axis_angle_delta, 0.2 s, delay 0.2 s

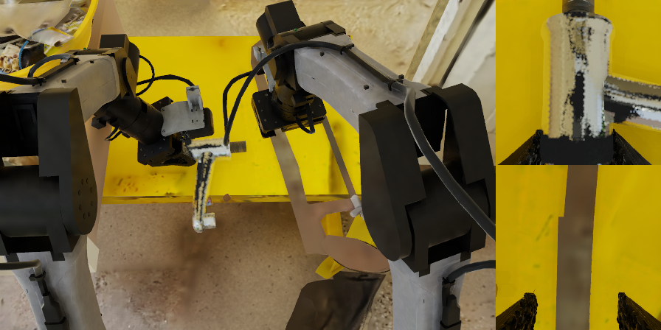R 435 -49 52, 22 6 -97, 28 -96 0, 56. L 402 116 25, 4 -51 -86, -100 -9 1, 42. Camera -9 8 709, 49 0 -87, -1 -100 -1

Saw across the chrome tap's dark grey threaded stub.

right position: 1.1 0.5 -2.5; rotation: 0.44 -0.17 -0.88 1.0; gripper: 5.5
left position: 0.0 0.2 -0.4; rotation: 0.98 -0.20 0.00 1.0; gripper: 0.0
